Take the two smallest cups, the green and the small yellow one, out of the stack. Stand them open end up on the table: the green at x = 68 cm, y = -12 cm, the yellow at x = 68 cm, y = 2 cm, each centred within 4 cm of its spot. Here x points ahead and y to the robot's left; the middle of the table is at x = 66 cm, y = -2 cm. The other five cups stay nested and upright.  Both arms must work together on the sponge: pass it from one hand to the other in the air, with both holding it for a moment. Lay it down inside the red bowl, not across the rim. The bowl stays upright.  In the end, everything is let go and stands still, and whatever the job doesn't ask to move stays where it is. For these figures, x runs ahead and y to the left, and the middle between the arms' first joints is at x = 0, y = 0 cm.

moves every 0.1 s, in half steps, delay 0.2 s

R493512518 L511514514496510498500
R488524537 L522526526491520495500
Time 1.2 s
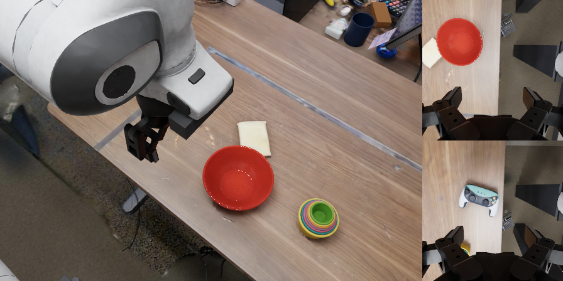C559 R579620244501600501437502422085e505536151 L482620321501600500437501422085e407536231

R478544567 L541548547487530493500
R469562594 L559566563481534492500
R459582620 L578588581480534493500
R454596637496502505500 L589602596480536493500
R452602648496502505500 L597612607481536495500
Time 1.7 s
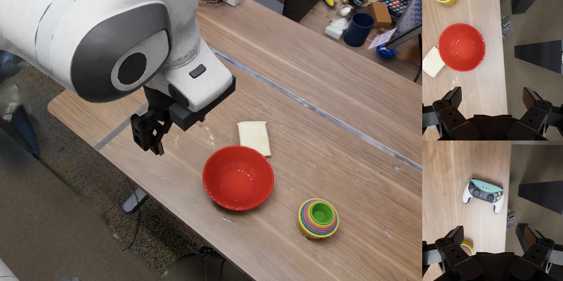C559 R576623252503600502438504421085e508534155 L486625327504600496428500431085e412533239

R456604655498504507500 L601616612481536495500
R456604660498504507500 L602618616481536495500
R456604663498504507500 L603618618481536495500
R454606664498504507500 L603618620482536493500
R454606664498504507500 L604618622482536493500
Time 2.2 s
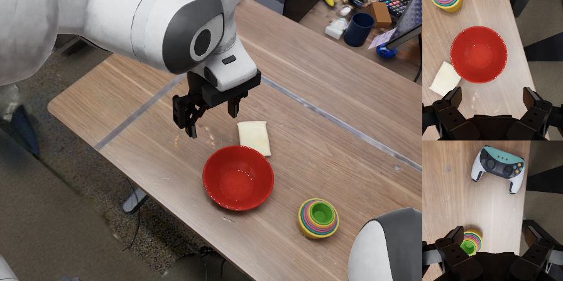C559 R567641279503600502439503421085e522529178 L502645345506598482413496450085e437531269

R461610653496502505500 L603618620482536493500
R467614644 L599620618482538493500
R478616613 L589620606480538493500
R487616585 L582620596478538491500
R494600555 L564614570477536490500
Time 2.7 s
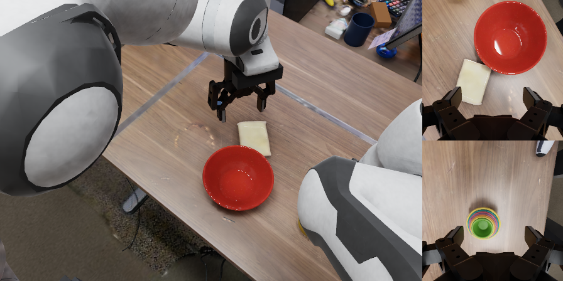C559 R558658303500600501438501421085e535532203 L519665365504596473404496471085e459544293

R501584534 L548608549477536490500
R503554523 L531586527477534490500
R503532518 L522566516478534491500
R505516516 L517540509484524492500
R504510515 L513520507490514493500
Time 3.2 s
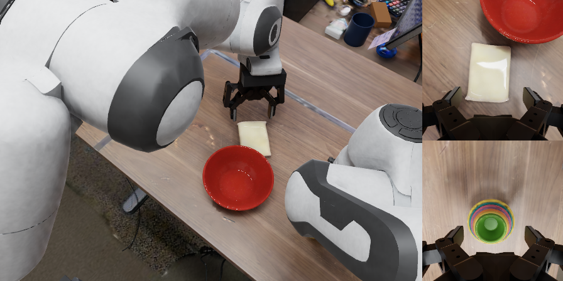C559 R557672308499600500438499421085e541538216 L525684373500592462400497493085e470561309

R504508512 L509508505494508495500
R504510512 L506500501495506496500
R503510510 L503500498495504496500
R502510506 L502500496493504498500
R501506504 L502502496493502498500
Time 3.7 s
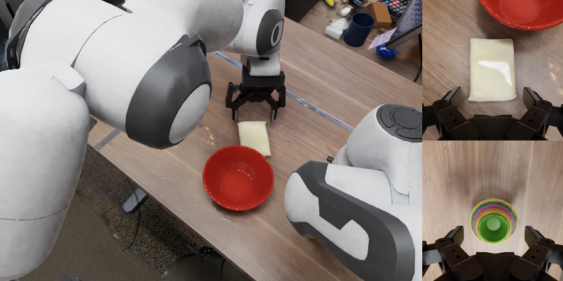C559 R557672309500600500438500422085e542538217 L527686375500592460400499498085e471567313

L502504499
L502504499
L502504499
hold
hold
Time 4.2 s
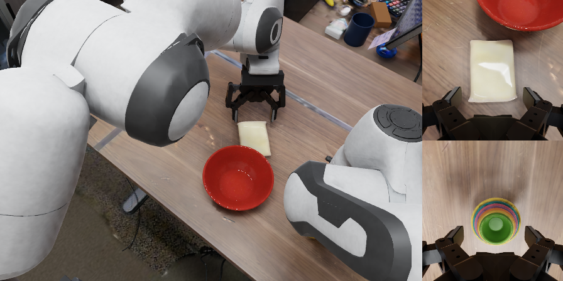C559 R558674310500600500438500422085e542539218 L527687374500590457400500499085e471568314

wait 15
R498504494
R495508491
R495508491
R497508492
R498506494
R499504496
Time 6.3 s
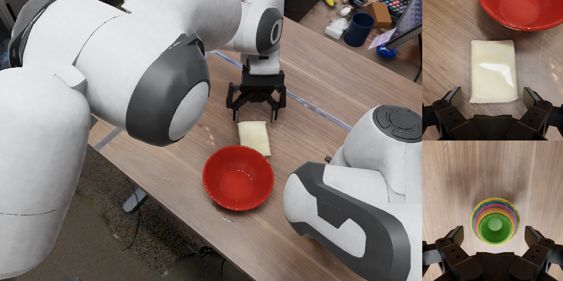C559 R557674309500600500438500422085e542539218 L527687374501590457400500499085e471568314

R499504496
R499504496
R499504498
hold
hold
hold
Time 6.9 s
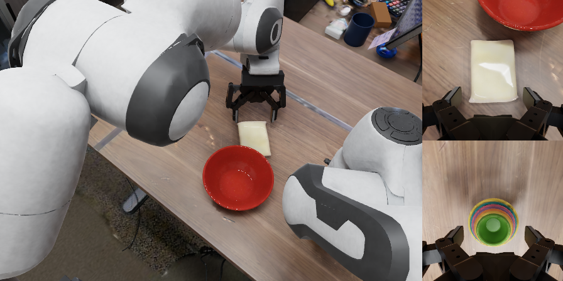C559 R557675309500600500438500422085e542539218 L527687374501590457400500499085e471568314

hold
hold
R500500500500500500460
R502500499500500500460
R500500500500500500460
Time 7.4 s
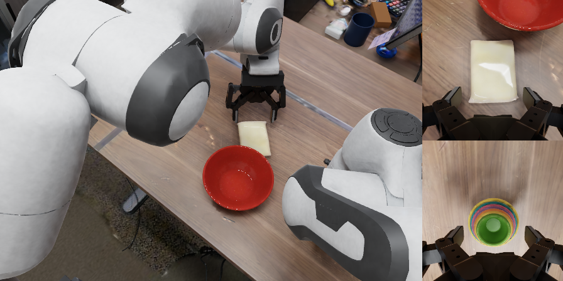C559 R557675309500600500438500422081e542539218 L527687374501590457400500499085e471568314

R500500500500500500463
R500500500500500500472
R500500500500500500482
R500500500500500500483
R500500500500500500483
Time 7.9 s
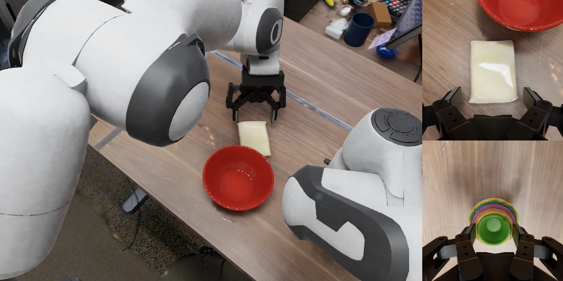C559 R557675309500600500438500422051e542539217 L527687374501590457400500499085e471568314

R500500500500500500483
R499476496 L497504500501496502500
R498454491 L494510499503492500500
R499414488 L497526492503492500500
R498384484 L499540486503492500500
R519402528 L501536489
R537432575496498505490 L505526494
R556482621496498508490 L507514502
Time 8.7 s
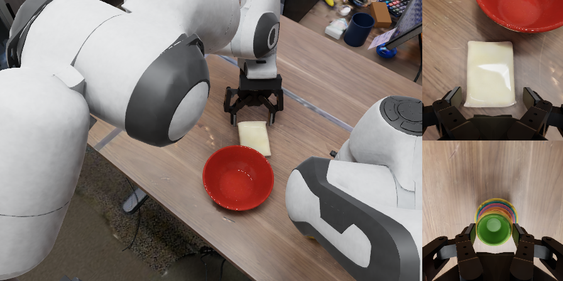C559 R559662309503600502437504423051e540537215 L525690372501590457400500496085e471567313

R570524650495498509490 L509508508
R581556667492496509490 L507508510
R585574677490494507490 L508508507
R583582676490494507490 L505506504
R577582675492494506490 L506506501
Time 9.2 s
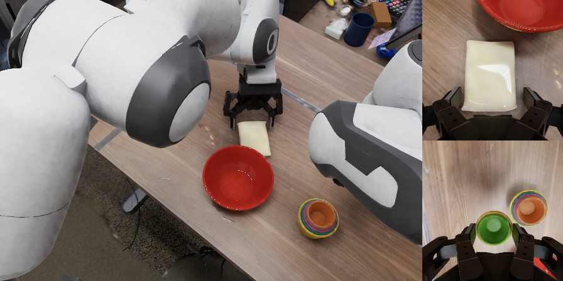C559 R570660331503600503436504424051e545545224 L526691372502591458400500495085e471567313

R557594640494494505490 L503506500
R542604607494494505490 L503506500
R526598566495494504490 L501506502
R516584541495494504490 L501504502
R511554527495494504490
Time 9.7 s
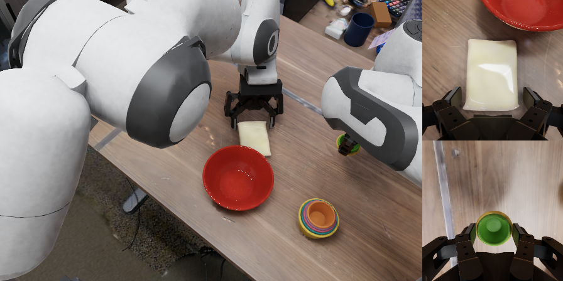C559 R580674351502600502435502424051e553564242 L526691372502591458400500495085e472567313

R510528523498494504490
R509514521500494503490
R508508517500494503490
R505508514498494501490
R505508514498494501490
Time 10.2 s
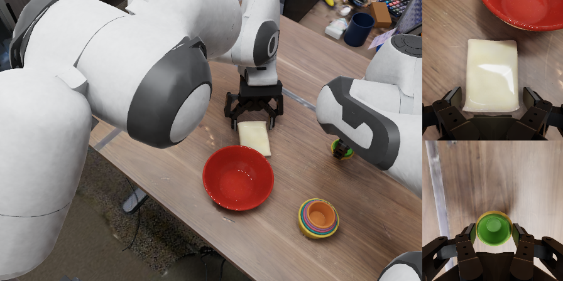C559 R580683353501600500435501424051e554572247 L526692372502591458400500495085e472568313

R505508514498494501490
R505506514500494503490
R507506512500494503490
R507506512500494503490
R506504511
R503502508
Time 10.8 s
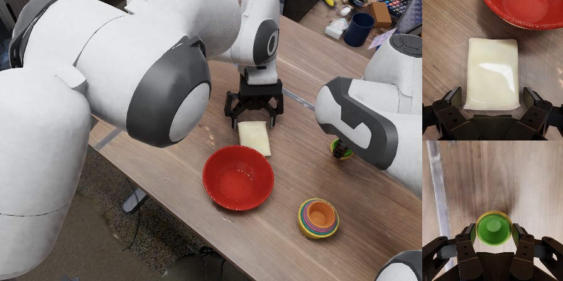C559 R581684354501600500437501423051e554573247 L526692372502591458400500494085e471568314

hold
hold
R497496500
R496498498
R496498498
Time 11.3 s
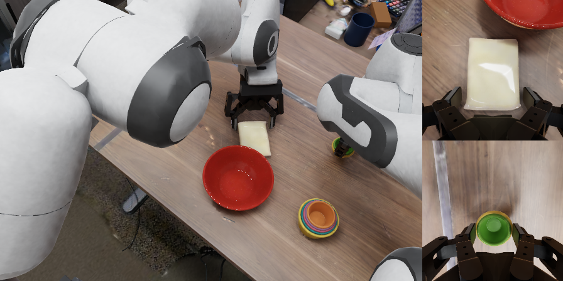C559 R582684355501600500438501422051e555575248 L527692372502591458400500494085e471568314

R495500496
R496500498
R496500498
R496500498
R498500497
hold
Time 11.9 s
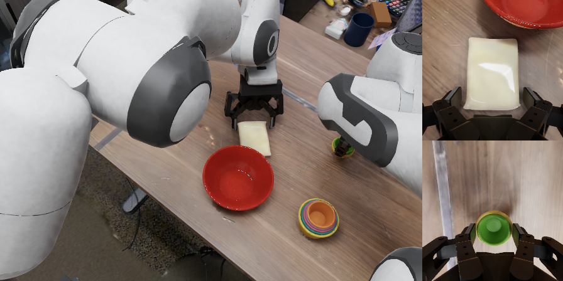C559 R581684355500600500438500422051e555575248 L526692372502591458400500495085e471568314

hold
hold
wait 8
R500496500500500500519 L499500498500500500460
R500496500500500500519 L499500498500500500460
R500496500500500500519 L499500498500500500463
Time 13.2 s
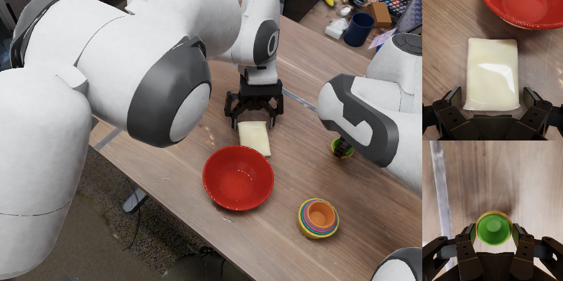C559 R581685355500600500438500422051e555575248 L526692372502591458400500495082e471568314

R500496500500500500510 L500500500500500500472
L499500498500500500481
L499500498500500500482
L499500498500500500482
hold
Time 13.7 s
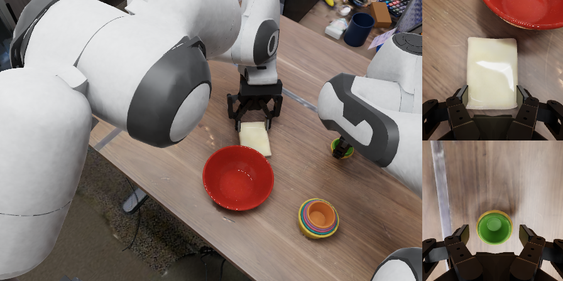C559 R581684355500600500438500422070e555575248 L526692372502591458400500495063e471568314

hold
hold
R500500497500500500464
R500500497500500500464
R500500497500500500468
R499500498500500500477
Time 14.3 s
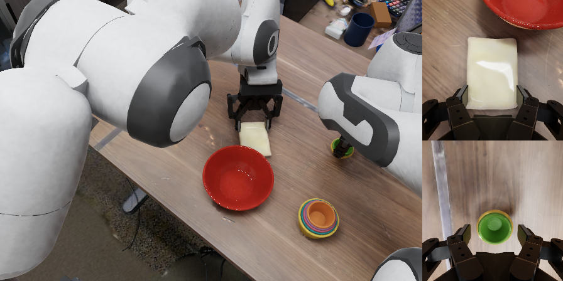C559 R581684355500600500438500422061e555575248 L526692372502591458400500495063e471568314

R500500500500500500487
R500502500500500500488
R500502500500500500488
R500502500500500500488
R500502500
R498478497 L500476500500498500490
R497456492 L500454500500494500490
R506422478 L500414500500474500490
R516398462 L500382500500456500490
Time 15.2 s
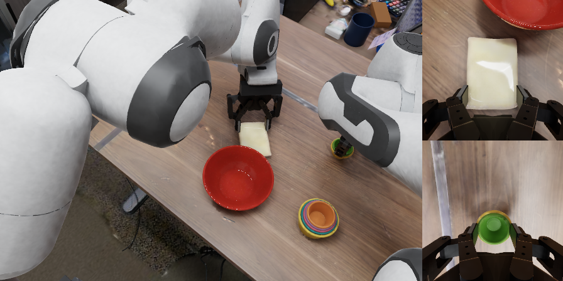C559 R581683355500600500438500422046e555573247 L526691372502591458400499494063e470566313

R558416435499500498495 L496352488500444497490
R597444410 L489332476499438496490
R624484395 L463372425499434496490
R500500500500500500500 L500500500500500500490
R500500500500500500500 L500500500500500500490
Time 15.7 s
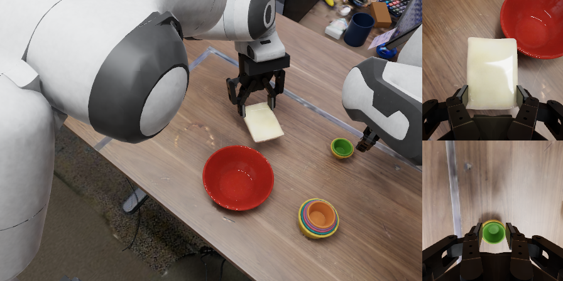C559 R593669345500600500438500422034e556564241 L526668372514591461407499464063e465556308

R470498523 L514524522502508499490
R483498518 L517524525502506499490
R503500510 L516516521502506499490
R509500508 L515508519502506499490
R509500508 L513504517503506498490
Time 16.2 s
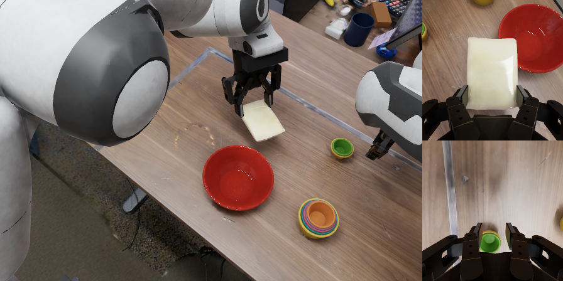C559 R591669344499600499439499421034e557562239 L525668370514591461408498461063e463551304

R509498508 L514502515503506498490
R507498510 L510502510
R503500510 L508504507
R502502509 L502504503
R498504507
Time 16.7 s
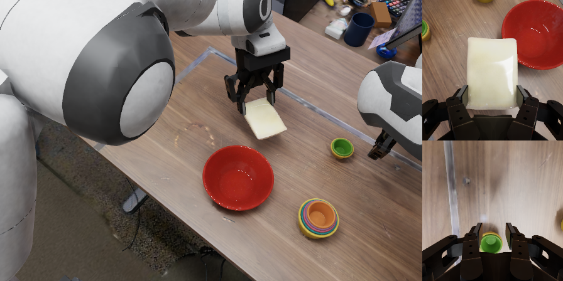C559 R593669344500600500438500421034e557562239 L527668372514591462407499463063e464553305

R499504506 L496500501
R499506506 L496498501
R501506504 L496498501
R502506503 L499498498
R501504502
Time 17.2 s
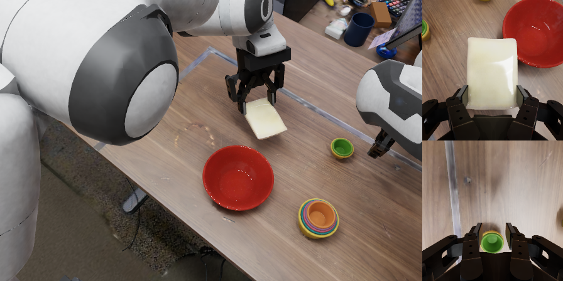C559 R592669345500600500438500422034e557562239 L527668372514591461407499464063e464553305

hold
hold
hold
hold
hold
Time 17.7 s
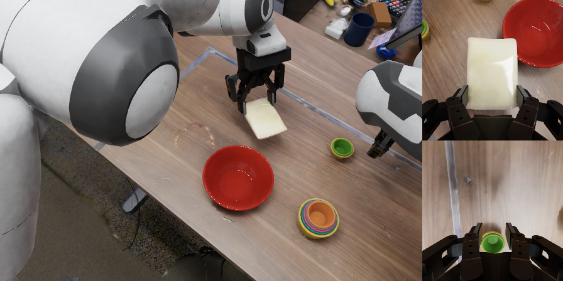C559 R593669345500600500438500422034e557563240 L527668372514591461407499464063e464553305

R486500511500500500540
R470500523500500500540
R450510541500500500540
R436520552500500500538
R444548545498500501529
R460572533497500500521
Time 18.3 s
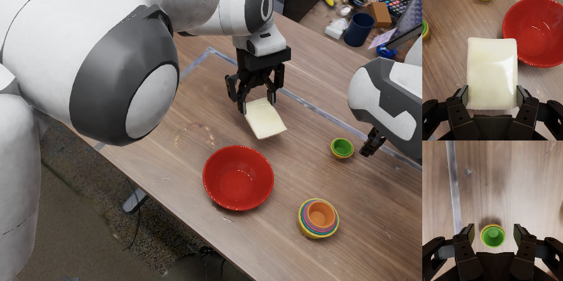C559 R588669349500600501438501422060e556564241 L527668372514591462407499464063e464553305

R481578522497500500512
R499576516
R508554514
R510534513
R509514511
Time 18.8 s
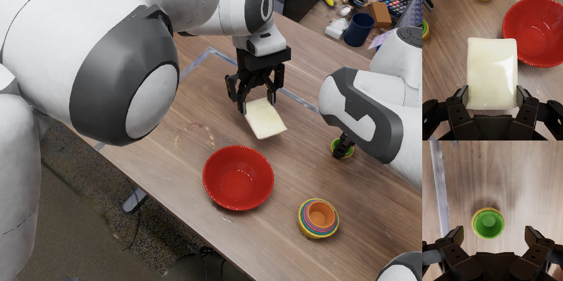C559 R580683354498600499438498422085e554572247 L527668372514591462407499464063e464553305

R507502510
R508496507
R506496505
R507500502
R506502501
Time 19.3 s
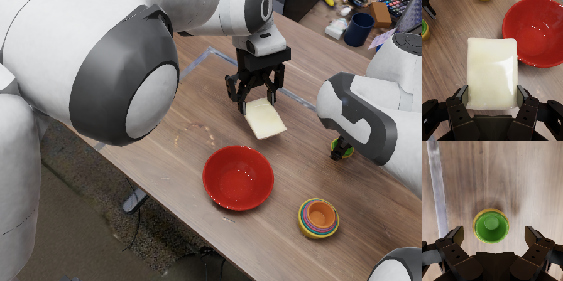C559 R580684355498600500438499422085e554575248 L527668372514591461407499464063e464553305

R504502499
hold
hold
hold
hold
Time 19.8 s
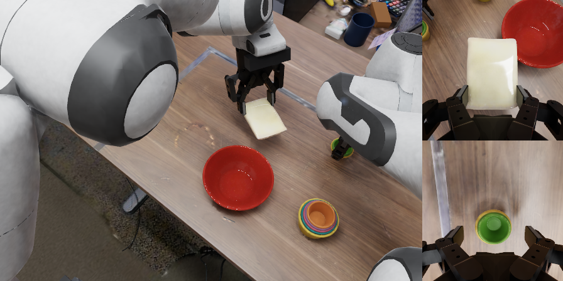C559 R581684355500600500438500422085e554575248 L526668372514591461407499464063e464553305

R499500498500500500460
R499500498500500500460
R499500498500500500460
R499500498500500500462
R499500498500500500472
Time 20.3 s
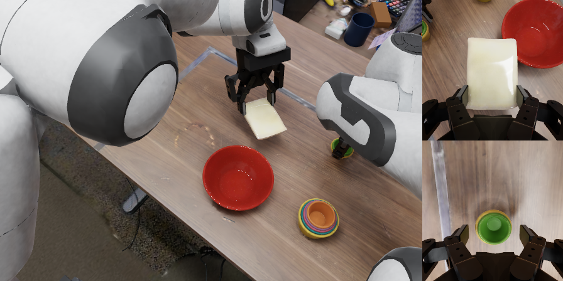C559 R581684355500600500438500422062e554575248 L526668372514591461407499464063e464553305

R499500498500500500482
R499500498500500500488
R499500498500500500488
R499502498500500500508
R499502498500500500508
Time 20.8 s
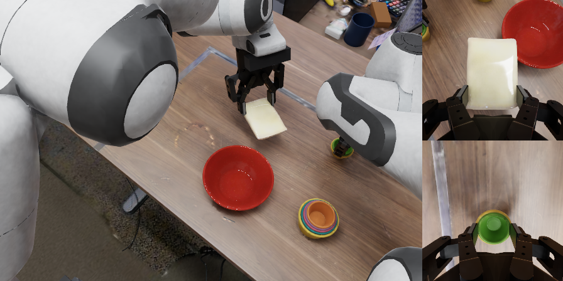C559 R581684355500600500438500422046e554575248 L526668372514591461407499464063e464553305

R499504498500500500508
R500504497
R500502497500500500480
R500500497500500500480
R499500496500500500485
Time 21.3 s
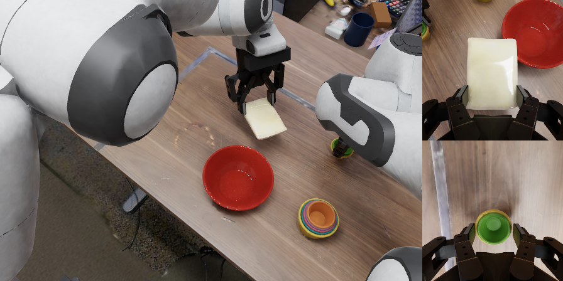C559 R581685355500600500438500422050e554575248 L526668372514591461407499464063e464553305

R499502496498500501488
R499502496498500501488
R499502496498500501488
R499502496
R499502496
R499502496
R499502496
R499502496
R499502496
R499502496
R499502496
R499502496
R499502496
R499502496
R498478491 L496480495500492500490
R497456487 L494460489500484500490
R506420472 L475462454499468498490
R515388463 L452468418499454498490
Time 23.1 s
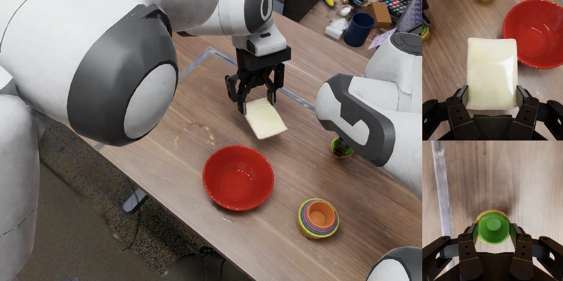C559 R581684355500600500438500422046e554574248 L527667372515591461408499462063e463552304

R556394439 L428486376499446498490
R592416416 L410496347500442500490
R620458400 L410500340501440502490
R632488396 L414498342503438500490
R605526419505498504490 L428494366503438500490
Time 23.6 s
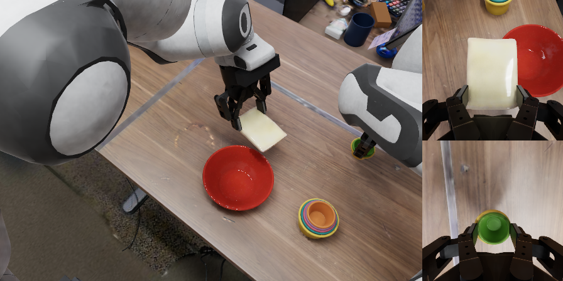C559 R593673344502600498437499423046e557566241 L518666356528590467426499433063e454541292

R574552448510496503490 L440490390503438500490
R529558482510496503490 L460488422502446499490
R503560508510496503490 L477486447502452499490
R493540523508496501490 L491486469503468498490
R495522529510496500490 L499486483502484499490
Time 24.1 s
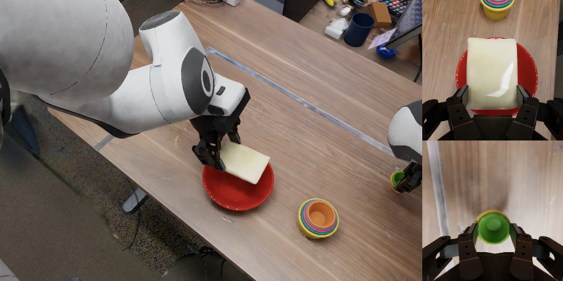C559 R609683329500600496436497423046e564564236 L508667338538590480457498410063e444531276

R500500500500500500490 L500500500500500500490
R500500500 L500500500500500500490
hold
hold
hold
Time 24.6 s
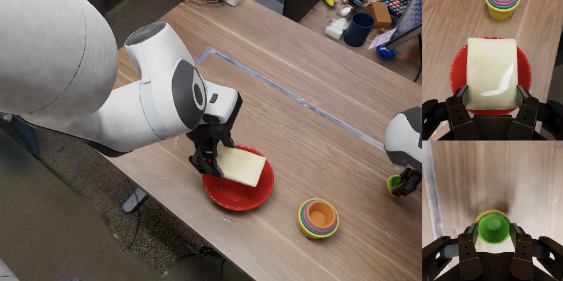C559 R609684329500600496436497423046e564565237 L506667336539591483463498407063e441530273

L502498503
L504498505
R500500500500500500524 L502498503
R500500500500500500524 L502498503
R502504499506498501523 L502498503
R504502502510494500514 L504498502
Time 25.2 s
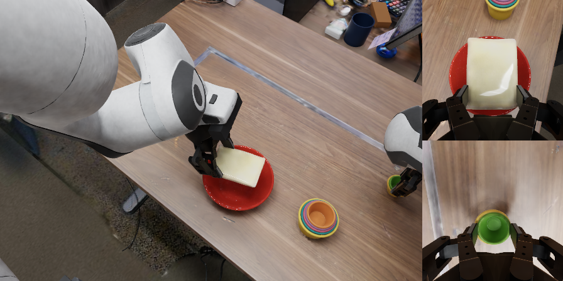C559 R609685329500600495436496423056e564565237 L506667336539591483463498407063e441530273

R505498506512494499505 L504498502
R505492509510494500500
R500488510508496501500
R501484514508496501500
R499482516510496500500
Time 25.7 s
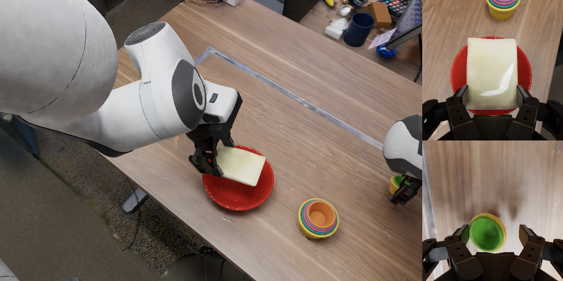C559 R609687327500600496436497423070e565565236 L506667336539591483463499407063e441530273

R498484514507496500500
R498486507
R497490502
R497496500
hold
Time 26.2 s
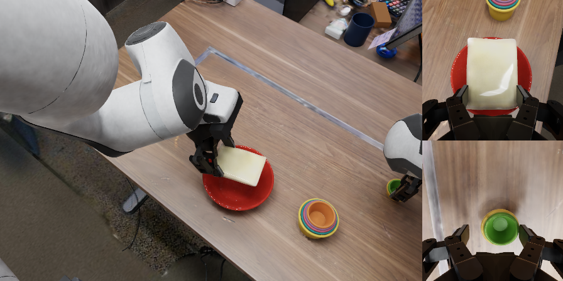C559 R609685329500600499438500422070e565564236 L507667336539591483463499407063e441530273

hold
hold
hold
hold
hold
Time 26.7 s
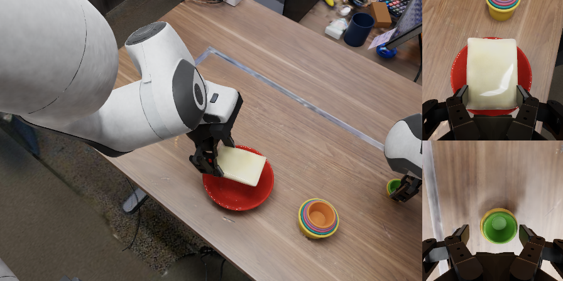C559 R609685329500600500438500422070e565563235 L507667336539591483463499407063e441530273

R499500496
R497502492
R495502486
R495502484
R497500487
R498498491
R498496494
R499496496
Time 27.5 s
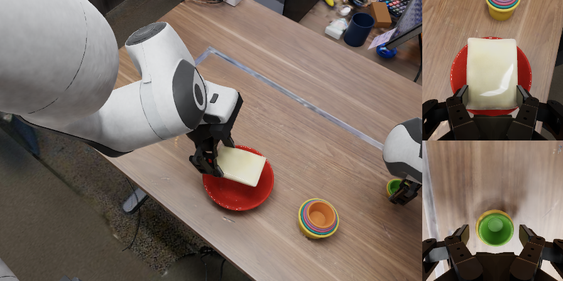C559 R608686327500600500438500422070e565563235 L506667336539591483463499407063e441530273

R500496497
hold
hold
hold
hold
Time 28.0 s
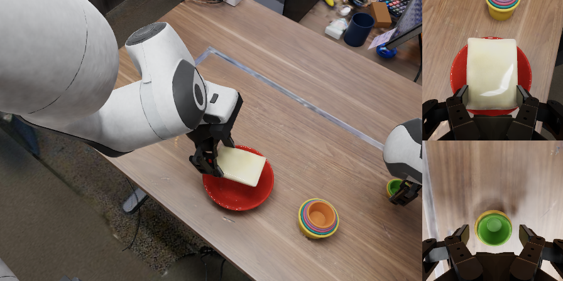C559 R608685327500600500438500422070e564562235 L506667336539591483463499407063e441530273

hold
R500502500500500500464
R500500500500500500464
R500500500500500500468
R500500500500500500478
R500502500500500500483
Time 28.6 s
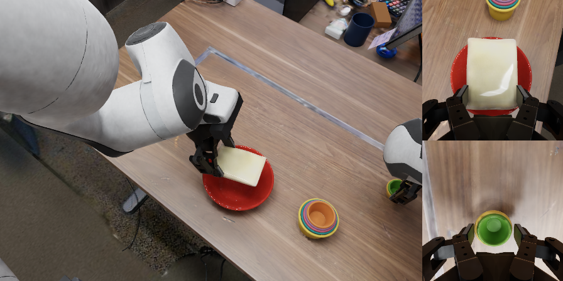C559 R608685327500600500438500422054e564562234 L507667336539591483463499407063e441530273

R500502500500500500483
R500502500500500500483
hold
R498478497
R497456492
R476430508
R457412523
R422426560
R396450591
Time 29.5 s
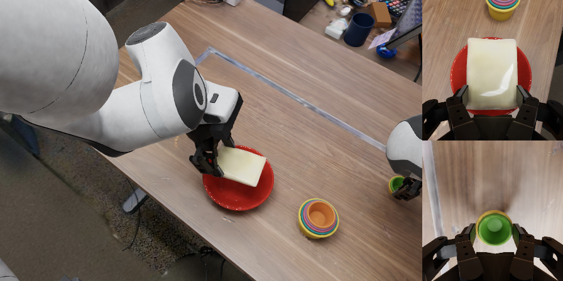C559 R607679328500600502438502422051e562560234 L507667336539590483463499407063e441530273

R382474619494504502490
R383494633494504502490
R406526623496506501490
R430554609494508499490
R468574573494508499490
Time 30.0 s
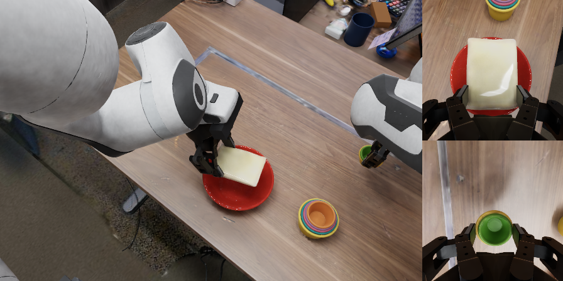C559 R587670344500600502440502420051e556560237 L507667336539590483463499407063e441530273

R497582545494508499490
R515566526493508498490
R523544520496508495490
R519526521498506494490
R513516520498506494490
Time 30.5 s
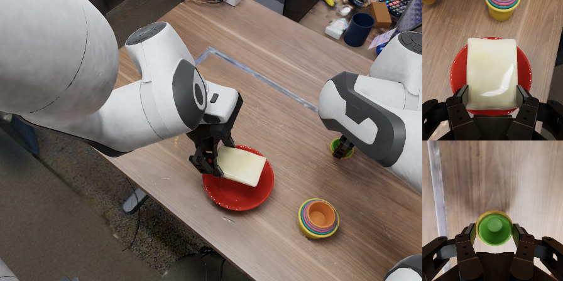C559 R579683353497600501440499420051e554570246 L507667336539590483463499407063e441530273

R510510520498506494490
R511508517498506494490
R511508517498504494490
R509508515498504494490
R509508515498504494490
